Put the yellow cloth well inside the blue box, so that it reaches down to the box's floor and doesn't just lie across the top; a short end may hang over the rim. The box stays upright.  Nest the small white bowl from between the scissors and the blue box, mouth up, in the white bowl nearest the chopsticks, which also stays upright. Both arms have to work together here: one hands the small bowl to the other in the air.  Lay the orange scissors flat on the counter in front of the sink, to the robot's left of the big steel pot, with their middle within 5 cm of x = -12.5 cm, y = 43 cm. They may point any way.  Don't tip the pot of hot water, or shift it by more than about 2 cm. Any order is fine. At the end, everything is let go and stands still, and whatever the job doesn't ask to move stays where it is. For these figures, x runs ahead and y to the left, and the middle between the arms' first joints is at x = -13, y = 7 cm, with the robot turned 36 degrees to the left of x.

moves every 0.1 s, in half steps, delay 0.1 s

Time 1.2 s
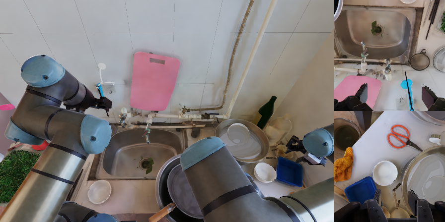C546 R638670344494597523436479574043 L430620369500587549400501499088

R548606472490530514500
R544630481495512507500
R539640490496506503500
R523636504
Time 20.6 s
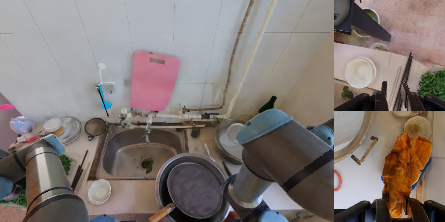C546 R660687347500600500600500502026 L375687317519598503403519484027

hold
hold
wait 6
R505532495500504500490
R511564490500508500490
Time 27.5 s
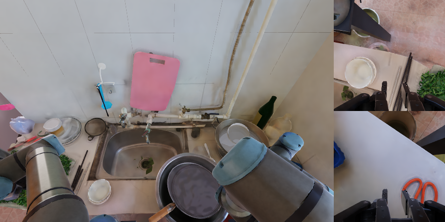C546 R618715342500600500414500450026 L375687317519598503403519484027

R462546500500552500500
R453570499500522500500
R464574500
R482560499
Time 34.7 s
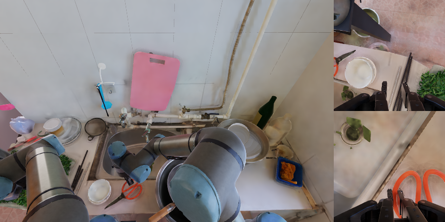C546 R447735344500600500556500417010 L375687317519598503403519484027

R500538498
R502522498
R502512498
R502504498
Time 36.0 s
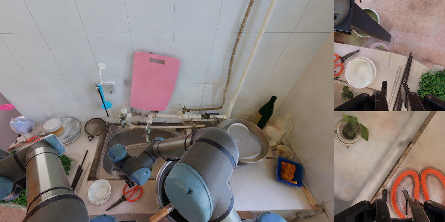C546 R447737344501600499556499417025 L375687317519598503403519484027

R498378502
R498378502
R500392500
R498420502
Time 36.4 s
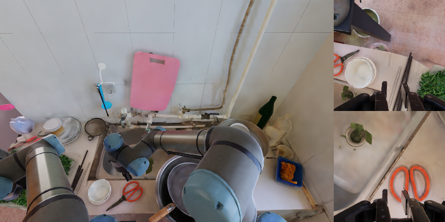C546 R447717344501600499556499417025 L375687317519598503403519484027

R498442502
R498472500
R500486500
R500496500
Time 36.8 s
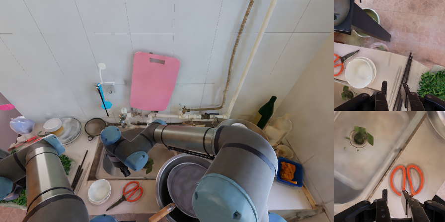C546 R447708344501600499556499417025 L375687317519598503403519484027

R500496500
hold
hold
hold
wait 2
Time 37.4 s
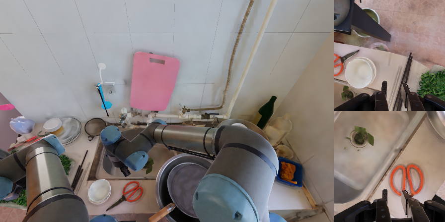C546 R447707344500600500556499417025 L375687317519598503403519484027

hold
hold
hold
hold
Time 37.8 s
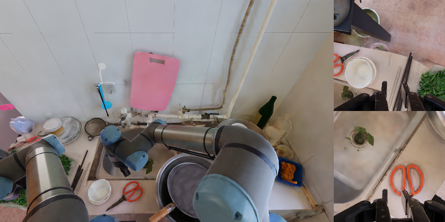C546 R447707344500600500556499417025 L375687317519598503403519484027

hold
hold
hold
hold
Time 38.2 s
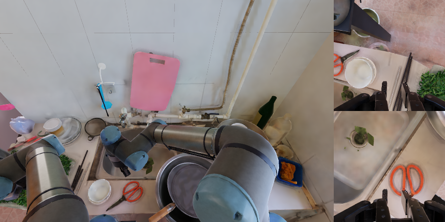C546 R447707344500600500556499417025 L375687317519598503403519484027

hold
hold
hold
hold
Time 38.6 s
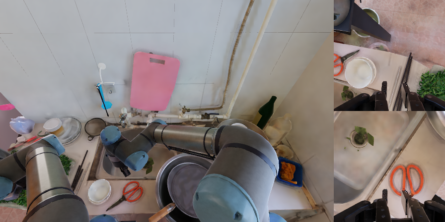C546 R447707344500600500556499417025 L375687317519598503403519484027

done
